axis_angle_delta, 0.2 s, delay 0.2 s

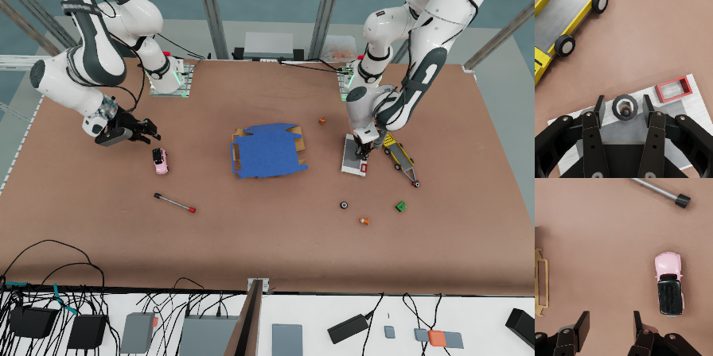R 436 -431 194, 1 33 -94, 16 -93 -33, 50. L 414 495 38, 28 46 -85, 86 -52 0, 51. Camera 839 28 932, -32 0 -95, -2 100 1

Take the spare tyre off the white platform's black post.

right position: 0.0 0.0 0.0; rotation: 0.74 0.59 0.32 0.1
left position: -0.1 0.2 0.2; rotation: 0.98 -0.20 0.03 0.6
